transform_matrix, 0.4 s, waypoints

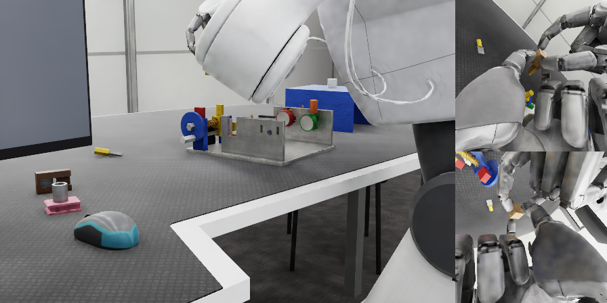R 458 72 223, -11 38 -92, -96 -27 0, 29, tips -52 -78 196, -50 -116 196, -28 -79 94, -8 -80 88, 11 -86 81. L 455 73 209, 95 26 15, 26 -96 -3, 16, tips -46 86 188, -46 113 190, -26 85 90, -5 87 85, 13 92 75. Camera -397 926 251, 67 -72 -20, -73 -68 0
right matrix: 0.251 -0.962 -0.110 0.458 -0.885 -0.274 0.376 0.072 -0.392 0.003 -0.920 0.223; gripper: 0.029; thumb: -0.052 -0.078 0.196; index: -0.050 -0.116 0.196; middle: -0.028 -0.079 0.094; ring: -0.008 -0.080 0.088; little: 0.011 -0.086 0.081
left matrix: -0.137 0.263 0.955 0.455 -0.065 -0.964 0.257 0.073 0.988 -0.027 0.149 0.209; gripper: 0.016; thumb: -0.046 0.086 0.188; index: -0.046 0.113 0.190; middle: -0.026 0.085 0.090; ring: -0.005 0.087 0.085; little: 0.013 0.092 0.075

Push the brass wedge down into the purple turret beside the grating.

right matrix: 0.253 -0.961 -0.110 0.458 -0.885 -0.276 0.374 0.075 -0.390 0.002 -0.921 0.215; gripper: 0.031
left matrix: -0.138 0.264 0.955 0.455 -0.065 -0.964 0.257 0.074 0.988 -0.026 0.150 0.209; gripper: 0.000; thumb: -0.047 0.085 0.188; index: -0.047 0.114 0.190
